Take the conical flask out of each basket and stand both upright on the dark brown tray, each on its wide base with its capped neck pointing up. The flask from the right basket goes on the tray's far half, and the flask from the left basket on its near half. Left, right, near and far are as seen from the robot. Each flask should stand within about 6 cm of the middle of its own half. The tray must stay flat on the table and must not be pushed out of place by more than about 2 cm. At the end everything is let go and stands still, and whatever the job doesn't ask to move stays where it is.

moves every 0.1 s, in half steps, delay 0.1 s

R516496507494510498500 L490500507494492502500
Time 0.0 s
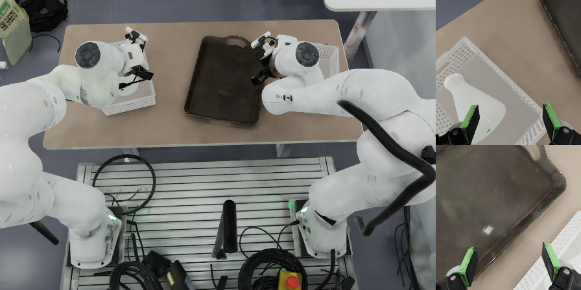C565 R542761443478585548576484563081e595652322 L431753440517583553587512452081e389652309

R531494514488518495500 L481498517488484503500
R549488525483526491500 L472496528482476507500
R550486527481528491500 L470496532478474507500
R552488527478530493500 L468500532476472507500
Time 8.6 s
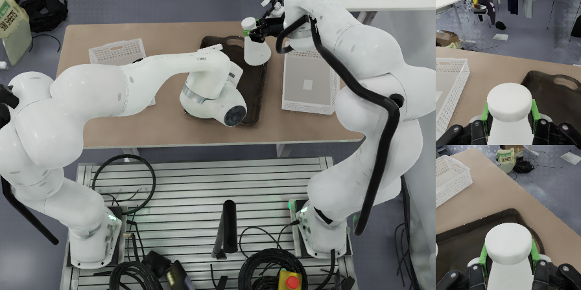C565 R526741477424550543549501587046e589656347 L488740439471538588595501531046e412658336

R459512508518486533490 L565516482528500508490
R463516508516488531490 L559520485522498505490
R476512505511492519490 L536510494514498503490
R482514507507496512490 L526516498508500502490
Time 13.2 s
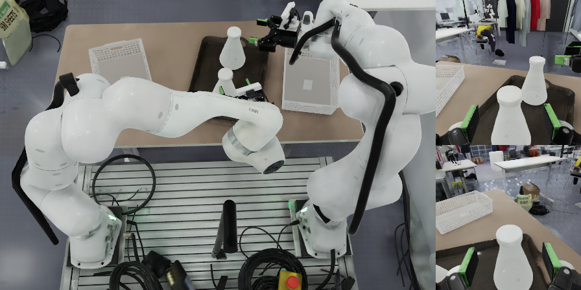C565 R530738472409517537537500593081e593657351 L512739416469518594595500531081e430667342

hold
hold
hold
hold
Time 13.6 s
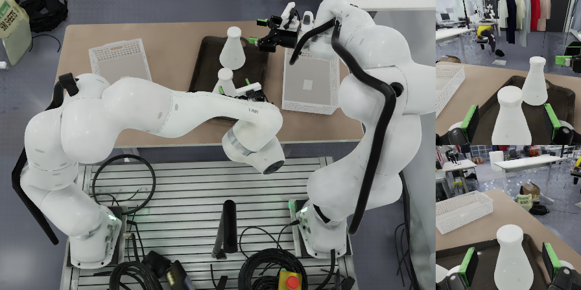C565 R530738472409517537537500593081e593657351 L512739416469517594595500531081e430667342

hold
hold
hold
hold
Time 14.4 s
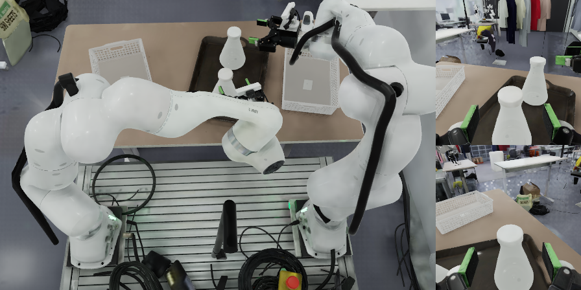C565 R530738472409517537537500593081e593657351 L512739416469518594595500531081e429667342

done
